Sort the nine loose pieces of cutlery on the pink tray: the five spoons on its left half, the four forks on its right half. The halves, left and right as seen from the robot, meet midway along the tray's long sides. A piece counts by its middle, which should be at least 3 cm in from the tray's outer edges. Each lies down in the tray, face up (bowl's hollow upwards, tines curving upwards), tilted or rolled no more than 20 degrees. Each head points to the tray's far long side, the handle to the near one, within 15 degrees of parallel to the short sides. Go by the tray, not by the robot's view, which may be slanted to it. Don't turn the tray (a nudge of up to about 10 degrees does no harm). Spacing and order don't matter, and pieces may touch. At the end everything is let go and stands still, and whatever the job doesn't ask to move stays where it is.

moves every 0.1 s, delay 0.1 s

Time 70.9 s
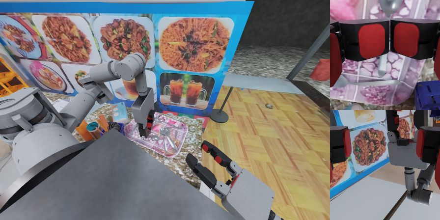C543 R539627315436500577425483437106e644602175 L473651363499600500471500404001e411564371 E535543

L497488498500500500540
L494476496500500499540
L496484498500500499540
L499496501500500500540
L500500500500500500540
L500500500500500500533
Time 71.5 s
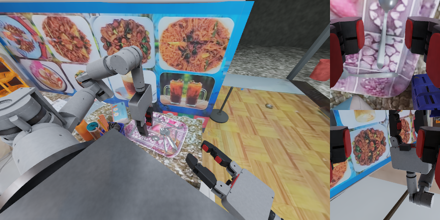C543 R539627315436500577425483437106e644602175 L471645362500600500471500404088e410562371 E535543

L500500500500500500540
L500500500500500500509
hold
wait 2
L493503502500503500473
L487506505500506500473
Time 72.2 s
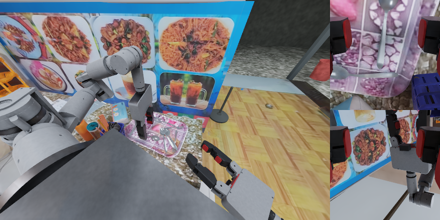C543 R539627315436500577424483437106e644602175 L469646363500600500468500405072e408563371 E535543

L485509507500507500478
L486511507500507500483
L490513505500505500508
L493514503500503500486
L496515502500502500509
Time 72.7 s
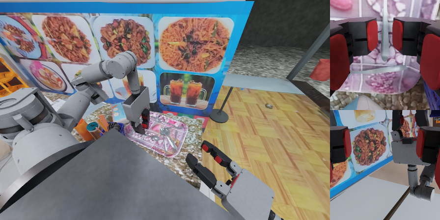C543 R539627315436500577425483437106e644602175 L464652365500600500460500408039e402566369 E535543

L498516501500501500515
L499514500e499513498
L500512500500500500508e501513498
L500511500500500500509
L500510500
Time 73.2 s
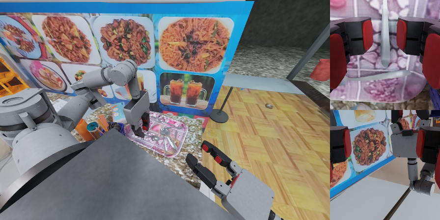C543 R539627315436500577425483437106e644602175 L463659365500600500459500409036e400571368 E535543

L500508500500500500505
L500506500500500500513
L500503500500500500462
L500500500500500500460
hold
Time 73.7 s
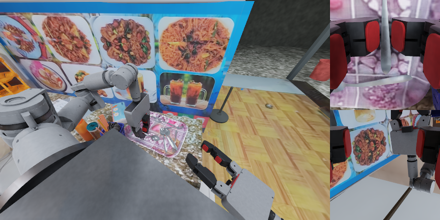C543 R539627315436500577425483437106e644602175 L463662365500600500459500409002e399573368 E535543

hold
hold
hold
hold
L500499500
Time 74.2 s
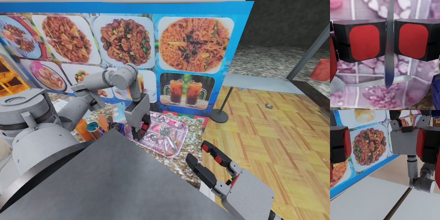C543 R539627315436500577425483437106e645602175 L463661365500600500459500409000e401572368 E535543

L500498500
L500489500e506501501
L500481500e508498503
L511477498
L521476497
L515485498
L504496499
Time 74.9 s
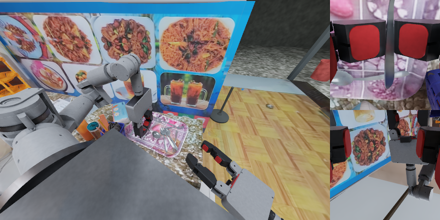C543 R539627315436500577424483437106e644602175 L470651365501600500458500409000e407570370 E535543

hold
hold
hold
L503493502500500500505
L506485505
L511478508497507502500
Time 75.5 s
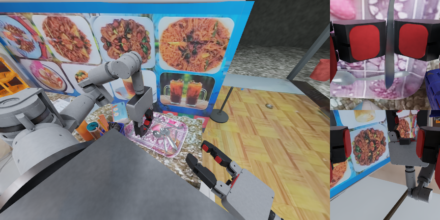C543 R539627315436500577425483437106e645602175 L470649365500600499459499409000e412567370 E535543

L513475509493513504500
L518477512492514505500
L522481515492514506500
L524487516493513506500
L524493516494513505500
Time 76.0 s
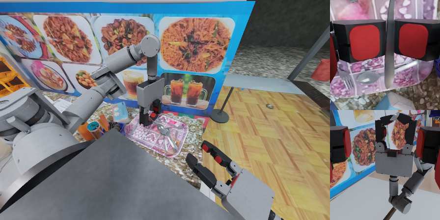C543 R539627315436500577424483437106e644602175 L480638373489599487439483423000e431557370 E535543

L519495513496510504500
L514496509497507504500
L508498505498504502500
L503499501
hold
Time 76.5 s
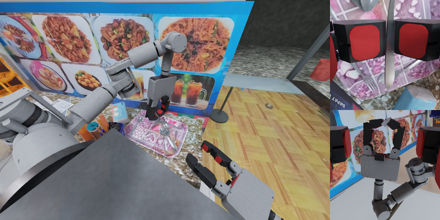C543 R539627315436500577424483437106e644603176 L486637377482597484431476431000e449550364 E535543

hold
hold
R490502511504500495500
R480504521508500491500
R468505533512500486500
R460507543514500483500
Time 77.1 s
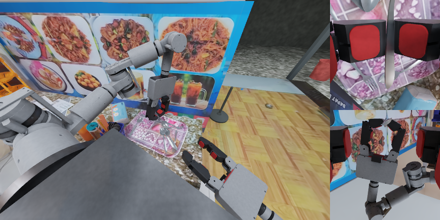C543 R531628324436500577423500436106e639607185 L486637377482597484431476431000e449550364 E535543

R456504546516500482500
R456501546516500482500
R462500540514500484487
R468499534512499487487
R470498533506499493489
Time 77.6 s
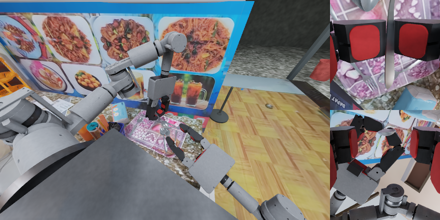C543 R511631347436500577429539441076e623615207 L486637377482597484432476431000e449550364 E535543

R472499533
R474498529500500500496
R476498526500500500488
R487500516500500500460
R493498506500500501460
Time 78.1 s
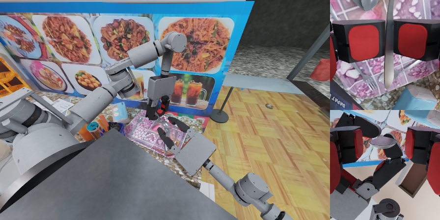C543 R499631361436501577430541441041e612615220 L486637377482597484432476431000e449550364 E535543

R498500501500500500471
R500499500500500500487
R500500500500500500491
R500500500500500500491
R500500500500500500491
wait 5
L499500501501500500527
L499500501501500500527
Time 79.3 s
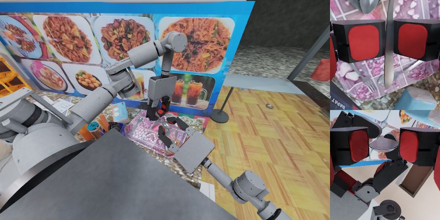C543 R499630361436500577430541441022e610615221 L486636377482597484431476432014e449550364 E535543

L499499501500499500537
R500500500500500500492 L500499500500499500523
R500500500500500500494 L500495500500500500525
R500500500500500500494 L500492500500500500531
R500500500500500500494 L500479500500500500525
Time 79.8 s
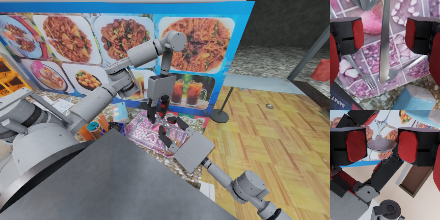C543 R499630361436500577430541441019e610615221 L486635377482597484432476431068e448548364 E535543

L500467500500500500528
R500500500490500512494 L500457500503503497521
R501500499480500524494 L500451500506505494523
R501499499475500531494 L512460485508507491500
R501500500472500533494 L523472471509508489500
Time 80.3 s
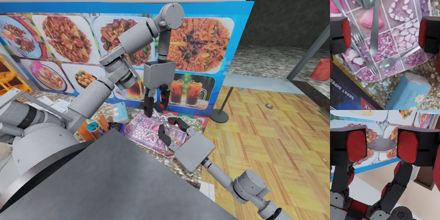C543 R499630361436500577423503436019e611613222 L488614375490599492426487434106e445539364 E535543

R500501500470500535494 L522489470507507490500e479492505
R501501499469500536494 L518501475505506493500e484496504
R501500499468500538494 L509503486502503497500
R501500500467501540494 L502501497
R501500500466500541494
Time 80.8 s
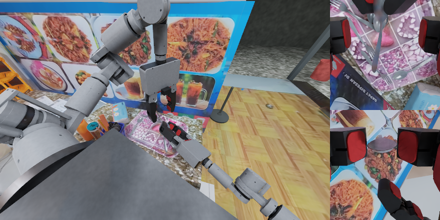C543 R500631361436500577451423460019e614610225 L496612364500600500419500441106e439537366 E535543

R501500499466500541494
R501499499466500541494
R501499500465500541494
R501500500466500540494
R500501499467500540494
